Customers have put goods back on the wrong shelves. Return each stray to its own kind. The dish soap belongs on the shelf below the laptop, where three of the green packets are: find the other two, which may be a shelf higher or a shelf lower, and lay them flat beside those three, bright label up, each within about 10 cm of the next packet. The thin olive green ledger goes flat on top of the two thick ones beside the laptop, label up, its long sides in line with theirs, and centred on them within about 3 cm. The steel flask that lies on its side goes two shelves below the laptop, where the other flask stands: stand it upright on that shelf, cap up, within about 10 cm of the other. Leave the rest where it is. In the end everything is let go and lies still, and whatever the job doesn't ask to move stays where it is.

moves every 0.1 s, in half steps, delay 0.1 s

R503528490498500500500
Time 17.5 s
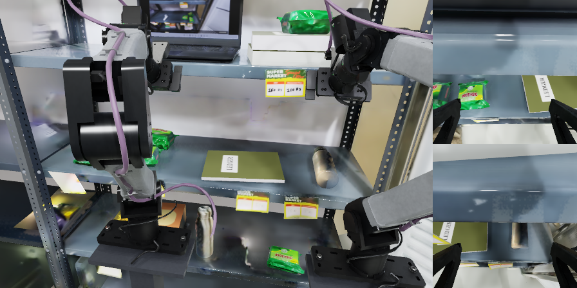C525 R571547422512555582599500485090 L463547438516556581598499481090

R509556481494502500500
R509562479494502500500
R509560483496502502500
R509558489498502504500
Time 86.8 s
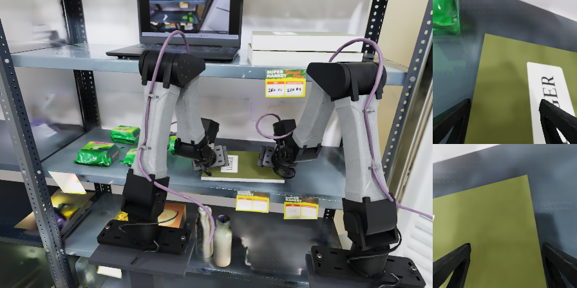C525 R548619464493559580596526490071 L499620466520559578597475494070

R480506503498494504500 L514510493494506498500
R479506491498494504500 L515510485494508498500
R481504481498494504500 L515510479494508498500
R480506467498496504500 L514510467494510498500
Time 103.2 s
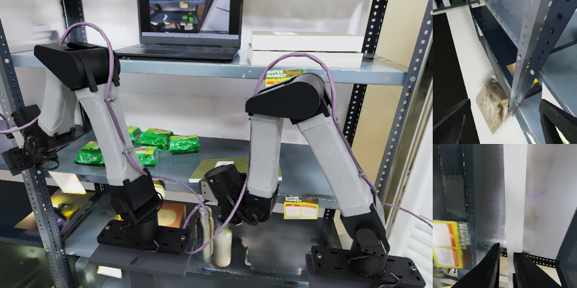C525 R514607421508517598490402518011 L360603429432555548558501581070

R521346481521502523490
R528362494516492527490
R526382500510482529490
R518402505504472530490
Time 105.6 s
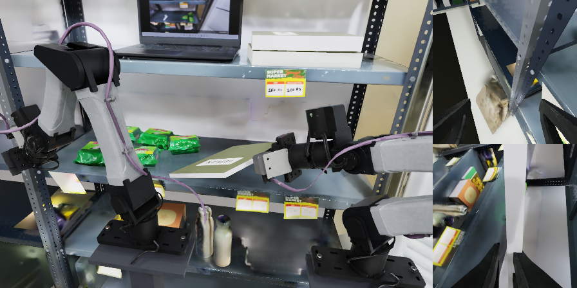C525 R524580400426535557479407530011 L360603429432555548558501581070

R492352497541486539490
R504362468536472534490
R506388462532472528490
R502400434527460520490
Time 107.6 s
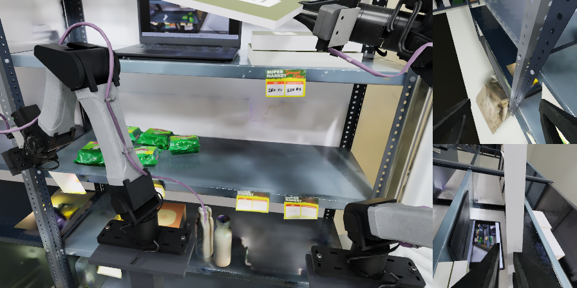C525 R533498384415482550508403478011 L360603429432555548558501581070

R550472625499576512490
R558468623501580512490
R566470618503582512490
R571470612505584512490
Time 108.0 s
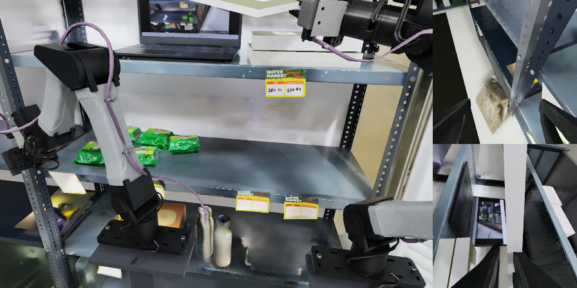C525 R535497395428484568505402482011 L360603429432555548558501581070

R575468601507584512490
R574462589511580513490
R575456577513580515490
R578446565517578517490
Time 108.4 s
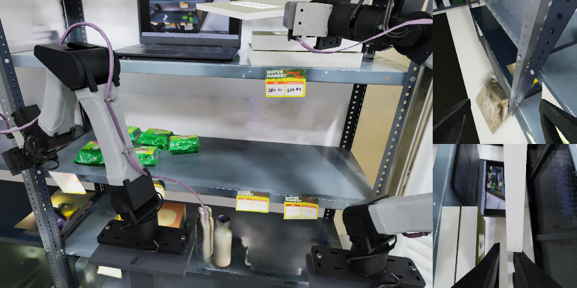C525 R541501408452492587498401490011 L360603429432555548558501581070

R578438555521576519490
R579434551523576521490
R579438549523576521490
R575442545523572521490
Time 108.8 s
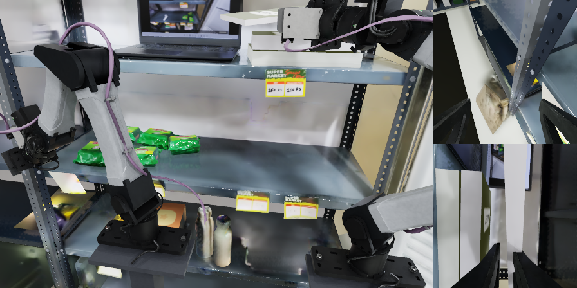C525 R547503416478496598492400494011 L360603429432555548558501581070

R564440530525558520490
R552438527523542521490
R538436524521528521490
R528436526519518519490
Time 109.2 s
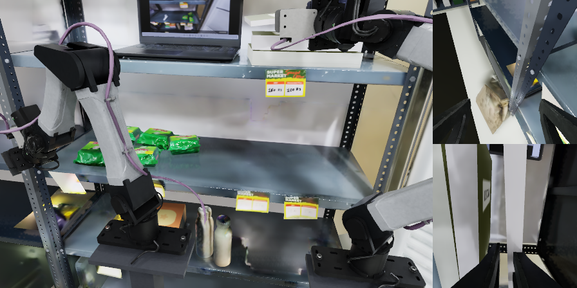C525 R553501421498495600491401495011 L360603429432555548558501581070

R520446527517514519490
R514458525515510515490
R506470526513508513490
R502474528511506511490
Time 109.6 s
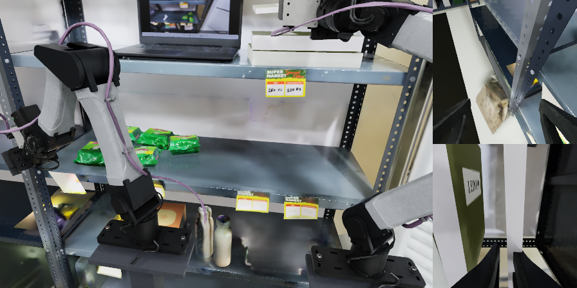C525 R556497424503494600495400494011 L360603429432555548558501581070

R502476528509506509490
R503476522511506509490
R505474516513506509490
R505472510515506509490
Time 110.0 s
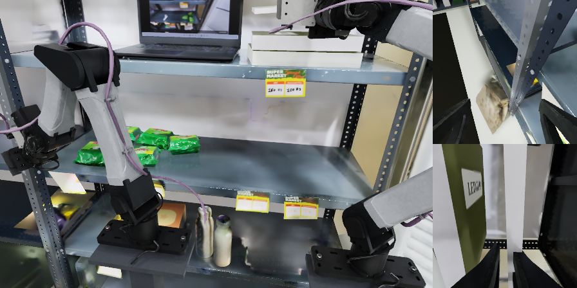C525 R556498426503497600495400497011 L360603429432555548558501581070

R505470510515506509490
R507468510517506509490
R507468510517508509490
R506468508517508511490
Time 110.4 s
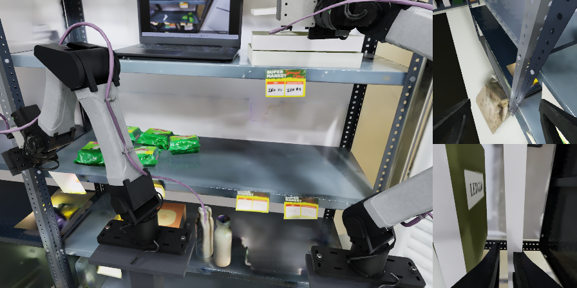C525 R555499427503498600494400498011 L360603429432555548558501581070

R506466504519506511490
R508462499519506511490
R508462497519504511490
R506470496515502509490
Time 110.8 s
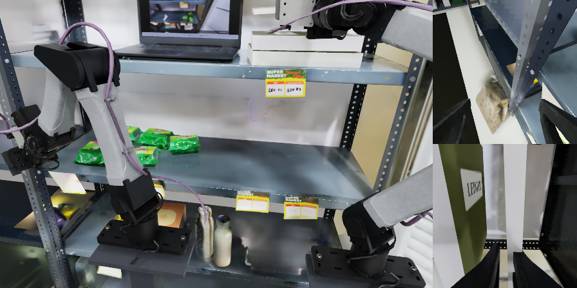C525 R556497428505495600496400495011 L360603429432555548558501581070

R502478498512500505490
R498482498510498505490
R498482498510498505490
R498482498508498505490
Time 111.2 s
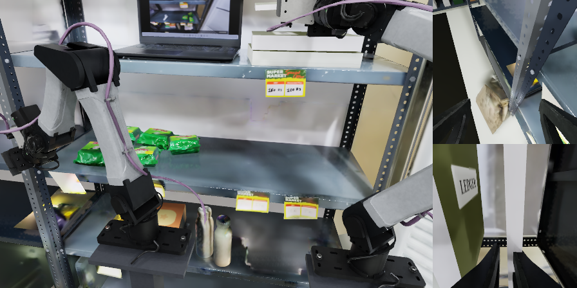C525 R556497428506494600496400494011 L360603429432555548558501581070

R500480498508498505490
R500480496510500505490
R500480496510500505490
R500480496510500505490
R504476496510500505490
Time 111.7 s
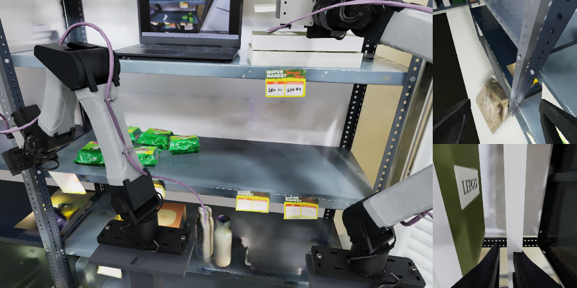C525 R556498428506495600496400495011 L360603429432555548558501581070

R504472496510500507490
R504474496510500507490
R504488498508500507490
R504504500506500508490
R502522504505500508490
R499534508503498508490
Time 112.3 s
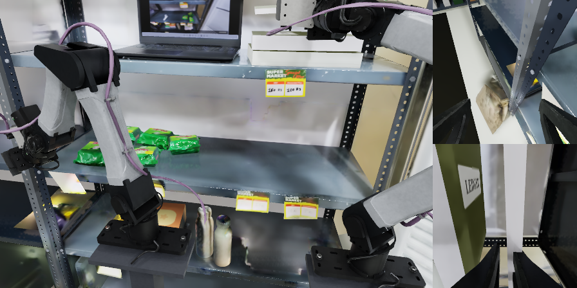C525 R557500427506495600496400495011 L360603429432555548558501581070

R499538512503498508490
R499534514503498508490
R499522510505498510490
R498508506507498512490
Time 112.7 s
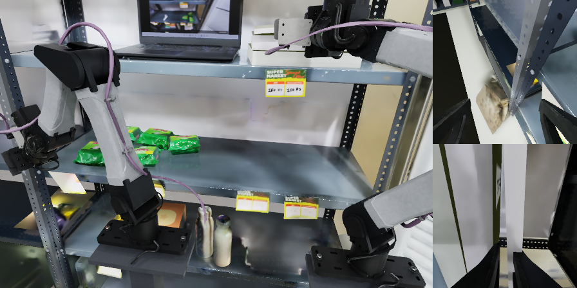C525 R557510429506500600495400500011 L360603429432556548558501581070

R498506504505498510490
R499510508503498508490
R499508514500498506490
R499506518498500504490
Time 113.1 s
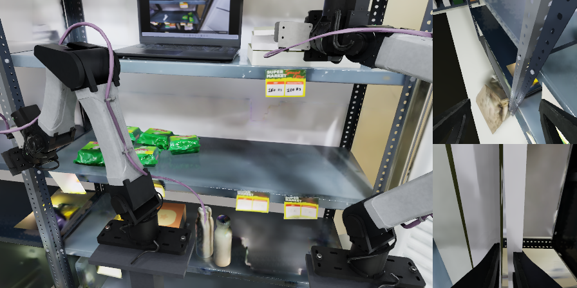C525 R557511430505500600498400500011 L360603429432556548558501581070

R497506516
R495504514
R495504514498500502540
R495504512498500500540
